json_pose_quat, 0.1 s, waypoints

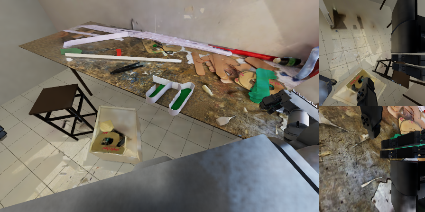R 237 -684 75, 28 21 -94, 28 92 29, 31, tips -108 -51 142, -111 -81 143, -90 -99 144, -52 -80 41, -35 -101 41. L 404 672 100, -5 10 -99, 29 95 8, 84, tips -107 40 152, -144 128 148, -122 149 150, -47 84 40, -29 104 41. Base. Head -14 52. Camera 34 -16 565, 59 -15 -79, -25 -97 0
{"right": {"position": [0.237, -0.684, 0.075], "rotation": [0.122, 0.161, 0.971, 0.129], "gripper": 0.031, "thumb": [-0.108, -0.051, 0.142], "index": [-0.111, -0.081, 0.143], "middle": [-0.090, -0.099, 0.144], "ring": [-0.052, -0.080, 0.041], "little": [-0.035, -0.101, 0.041]}, "left": {"position": [0.404, 0.672, 0.100], "rotation": [0.033, -0.144, -0.988, -0.044], "gripper": 0.084, "thumb": [-0.107, 0.040, 0.152], "index": [-0.144, 0.128, 0.148], "middle": [-0.122, 0.149, 0.150], "ring": [-0.047, 0.084, 0.040], "little": [-0.029, 0.104, 0.041]}, "base": [0.000, 0.000, 0.000], "head": [-0.250, 0.899]}

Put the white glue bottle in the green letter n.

{"right": {"position": [0.215, -0.714, 0.071], "rotation": [0.100, 0.220, 0.961, 0.132], "gripper": 0.029}, "left": {"position": [0.404, 0.673, 0.100], "rotation": [0.031, -0.144, -0.988, -0.039], "gripper": 0.081, "thumb": [-0.107, 0.039, 0.152], "index": [-0.145, 0.128, 0.147], "ring": [-0.047, 0.084, 0.039]}, "head": [-0.248, 0.895]}
